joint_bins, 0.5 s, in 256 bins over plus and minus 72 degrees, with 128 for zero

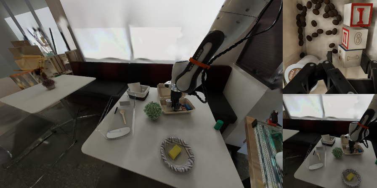R joints -23 35 6 -129 -7 162 -51, 497 -128 28, -2 3 -100, -64 77 4, 50. Camera 334 401 518, 56 -62 -56, -77 -63 -7

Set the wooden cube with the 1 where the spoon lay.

127 128 129 128 127 128 128 145
